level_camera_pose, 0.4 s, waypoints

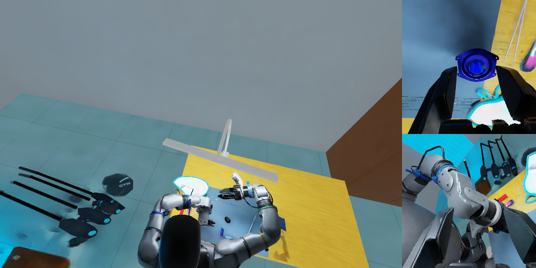R 108 841 311, -96 28 0, 23 76 60, 58. L 31 1034 280, -2 100 2, -99 -2 14, 44. Camera 1079, 1 78 62, 100 -2 0
R527710328404528500523576560058 L508759320498600502401498514044

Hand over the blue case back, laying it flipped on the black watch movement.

R527710328404529500523576561058 L508756319499600499401499514000
